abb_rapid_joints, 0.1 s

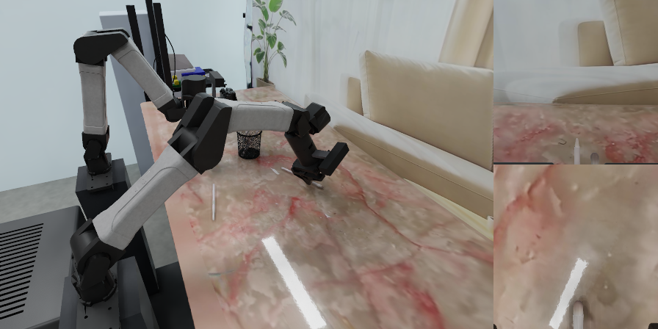R joints 14 149 133 -48 16 80, 585 -82 20, 48 -16 -86, -84 -37 -40, 32. L joints -8 103 42 58 -3 -2, 487 159 134, 99 -10 -5, -9 -99 4, 4. Camera 142 -631 530, 32 76 -56, 92 -39 0
T_ROB_R: MoveAbsJ [14.1,148.6,132.9,-47.8,15.5,80.4], vmax, fine, tool0;
T_ROB_R: g_MoveTo 31.8;
T_ROB_L: MoveAbsJ [-8.2,103.0,42.0,57.9,-2.6,-2.5], vmax, fine, tool0;
T_ROB_L: g_MoveTo 3.6;

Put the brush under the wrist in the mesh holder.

T_ROB_R: MoveAbsJ [14.1,149.0,132.8,-48.2,15.5,81.0], vmax, fine, tool0;
T_ROB_R: g_MoveTo 31.3;
T_ROB_L: MoveAbsJ [-8.1,104.9,42.0,57.7,-2.6,-1.8], vmax, fine, tool0;
T_ROB_L: g_MoveTo 0.0;
